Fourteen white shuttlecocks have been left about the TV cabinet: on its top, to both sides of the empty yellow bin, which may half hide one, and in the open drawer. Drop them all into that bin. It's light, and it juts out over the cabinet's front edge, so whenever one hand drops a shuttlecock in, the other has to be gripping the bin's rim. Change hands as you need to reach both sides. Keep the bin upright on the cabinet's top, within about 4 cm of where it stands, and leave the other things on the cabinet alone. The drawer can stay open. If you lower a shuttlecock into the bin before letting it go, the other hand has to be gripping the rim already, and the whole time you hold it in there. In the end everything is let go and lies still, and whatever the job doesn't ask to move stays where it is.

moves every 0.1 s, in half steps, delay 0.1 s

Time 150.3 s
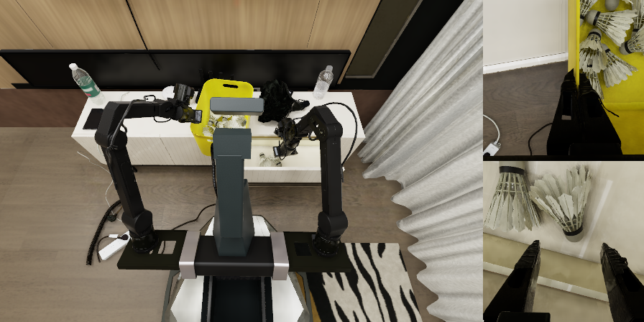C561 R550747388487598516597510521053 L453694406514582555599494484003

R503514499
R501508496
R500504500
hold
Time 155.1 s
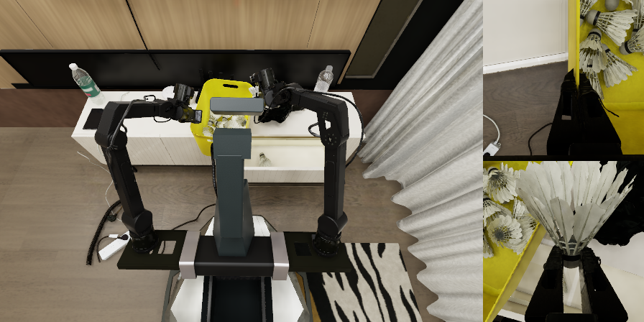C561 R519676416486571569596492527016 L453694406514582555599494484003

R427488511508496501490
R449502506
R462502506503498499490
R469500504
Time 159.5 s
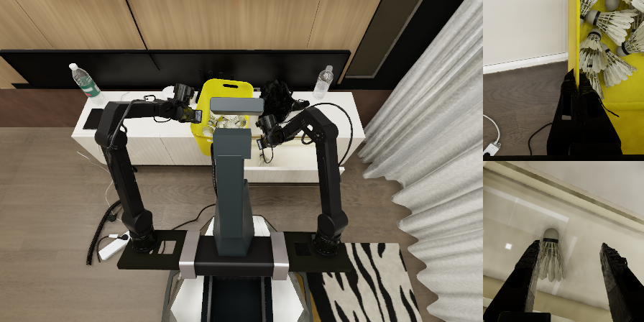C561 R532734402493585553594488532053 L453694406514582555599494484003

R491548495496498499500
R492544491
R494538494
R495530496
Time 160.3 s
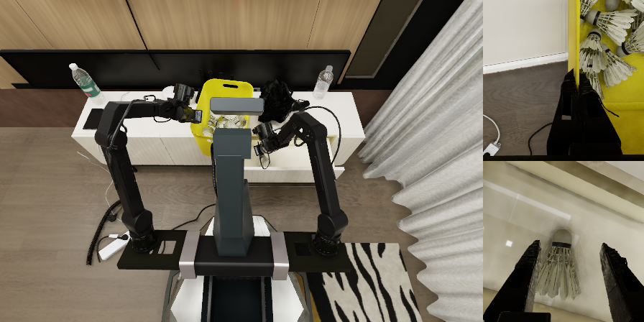C561 R529746400492586551594489534053 L453694406514582555599494484003

R499518497
R499514497
R501508498
hold
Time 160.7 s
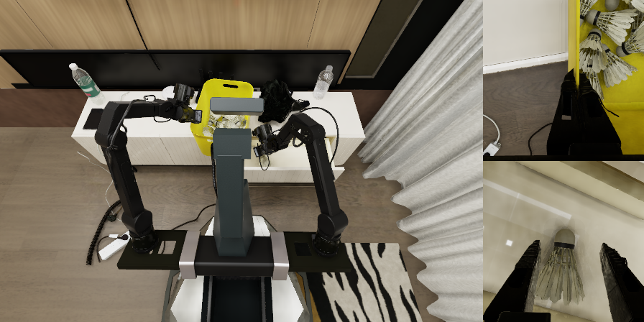C561 R529749400492586550593489534053 L453694406514582555599494484003

hold
hold
R500514500
R500528500
R501540496
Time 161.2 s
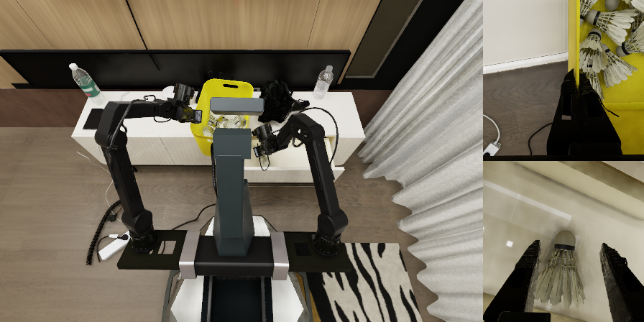C561 R529750400492586551594489534053 L453694406514582555599494484003

R504542495
R504536495
R503530497
R501524498
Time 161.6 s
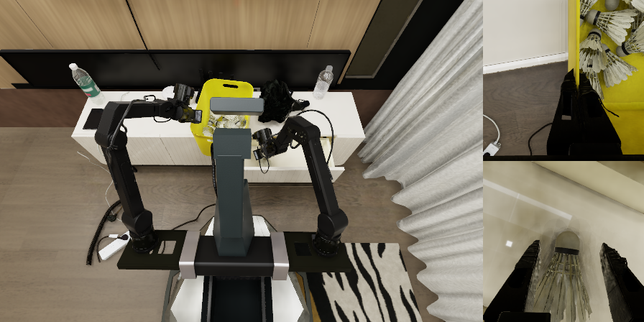C561 R529756400492586551594489534053 L453694406514582555599494484003

R501520498
R501518498
R500518500
R500518500
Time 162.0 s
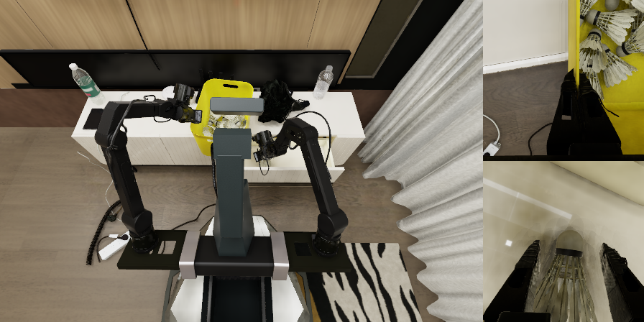C561 R529760400492586550593489534053 L453694406514582555599494484003

R500512500
R499504502
hold
hold
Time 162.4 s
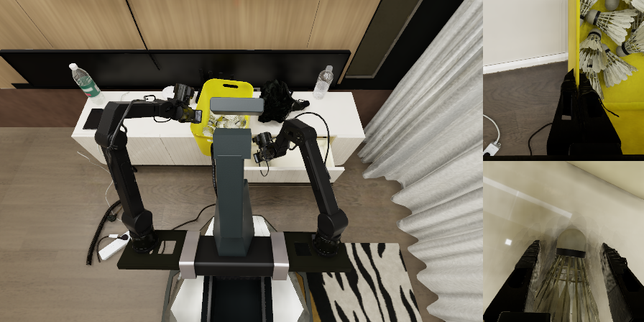C561 R529762399492586550593489534053 L453694406514582555599494484003

hold
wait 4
R500500500500500500460
R500500500500500500460
R500500500500500500460
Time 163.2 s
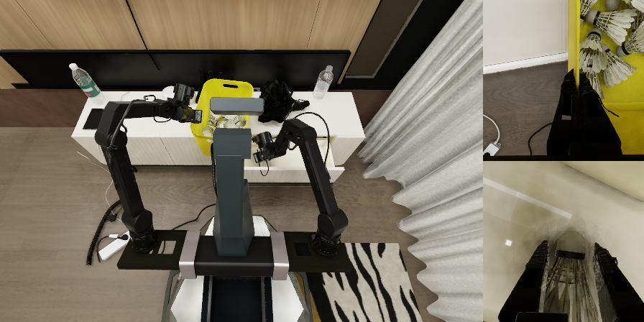C561 R529762400492586550593489534030 L453694406514582555599494484003

R500500500500500500479
R500500500500500500484
R500500500500500500484
R500500500500500500484
R501472498
R501442498
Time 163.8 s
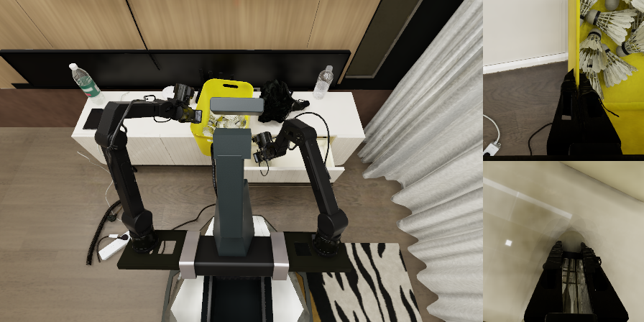C561 R529761399492586550593489534017 L453694406514582555599494484003

R503400503504500501490
R502372505507500504490
R506358508509500505490
R508354509511500506490
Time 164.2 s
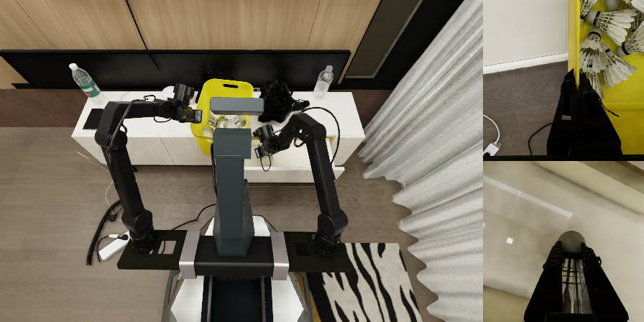C561 R530746399491586550593490535017 L453694406514582555599494484003

R509354511515498507490
R509356511515498507490
R505358516516498508490
R500358523520498511490
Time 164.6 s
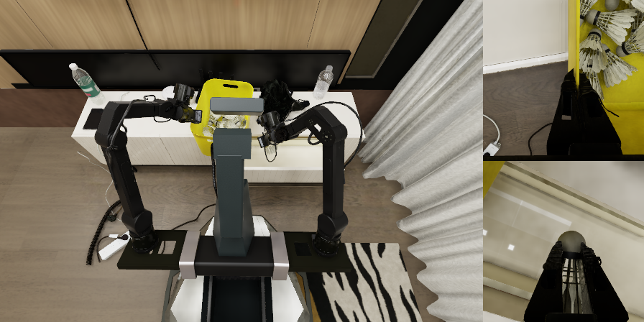C561 R532719400487582555593490536017 L453694406514582555599494484003

R491358533523496512490
R485362537523496512490
R471372547523496514490
R461382552525494515490
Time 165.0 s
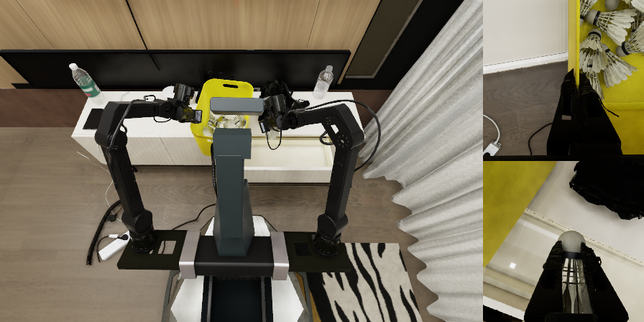C561 R530697406480574564592492537017 L453694406514582555599494484003

R446396560525494515490
R435410560523494514490
R434436551517496512490
R438460540512496508490
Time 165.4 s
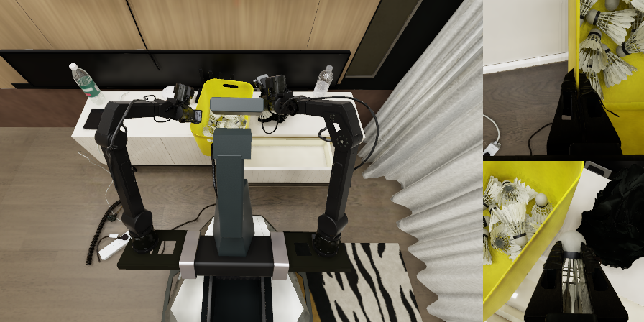C561 R520677418471560575592495539017 L453694406514582555599494484003

R440476534508496507490
R438480534508496507490
R442486529509496505490
R444494523507498504490
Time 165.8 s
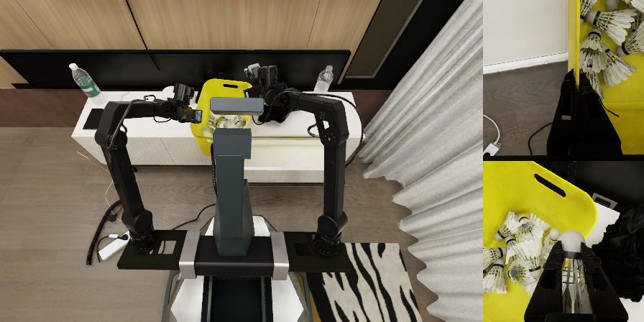C561 R509669426466551579591497541017 L453694406514582555599494484003

R449498521505498504490
R450498517505498504490
R450500517505498504490
R451504513503498503490
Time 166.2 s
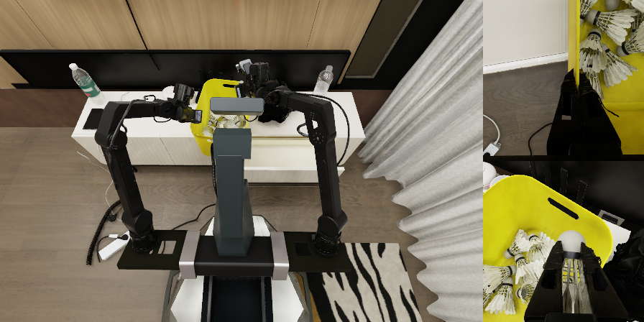C561 R501667430464547581591498542017 L453694406514582555599494484003

R458508511503498503490
R465508509
R470508507
R475504504501500503490
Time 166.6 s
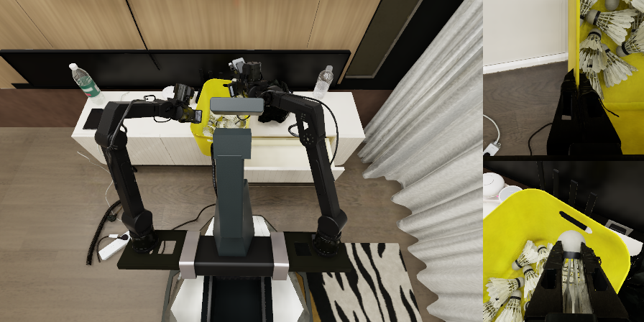C561 R495667432462544581591499542017 L453694406514582555599494484003

R478506503
R480504504
R482502504502500501490
R482502504
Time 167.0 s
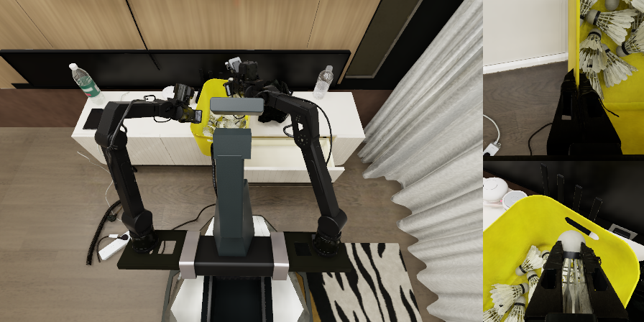C561 R491667433462543582590500543017 L453694406514582555599494484003

R487506502
R492504499
R495504496
R497502497
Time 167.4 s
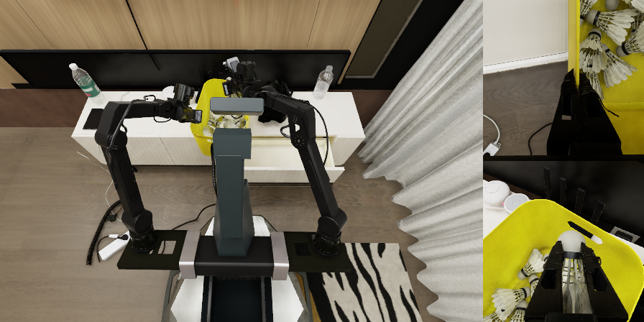C561 R489667434461542582591500543016 L453694406514582555599494484003

hold
hold
hold
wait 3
R506496496500500500540
